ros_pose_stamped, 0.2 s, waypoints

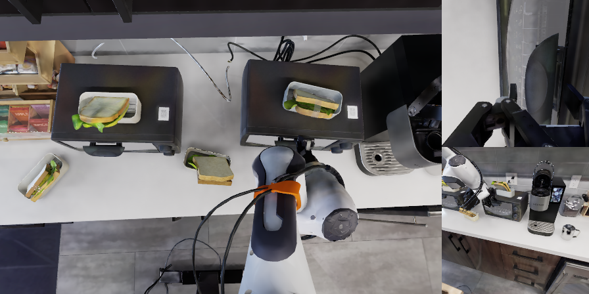R 614 -234 185, 57 -5 -82, 82 -6 57, 57. Camera 452 9 963, 21 -3 -98, 0 -100 3
pose: {position: {x: 0.6140, y: -0.2338, z: 0.1850}, orientation: {x: 0.699, y: 0.650, z: 0.201, w: 0.219}}
gripper: {position: 0.0568}

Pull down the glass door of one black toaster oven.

pose: {position: {x: 0.6233, y: -0.2320, z: 0.1708}, orientation: {x: 0.690, y: 0.658, z: 0.207, w: 0.218}}
gripper: {position: 0.0563}
